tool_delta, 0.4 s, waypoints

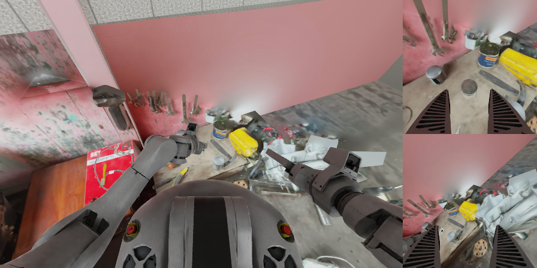R 286 483 289, -3 63 77, 88 38 -28, 119. L -19 678 505, 16 77 62, 97 0 -25, 87. Base. Camera 826, 0 77 64, 100 0 0

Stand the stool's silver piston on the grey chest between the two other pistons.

done
